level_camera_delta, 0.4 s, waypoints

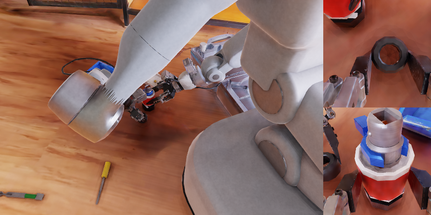R -55 812 763, -87 50 -7, -9 -1 100, 52. L -77 830 675, 37 89 28, 59 1 -81, 40. Camera 867, 0 75 66, 100 0 0

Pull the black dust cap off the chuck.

R500500500499500500459 L497515500500500500460
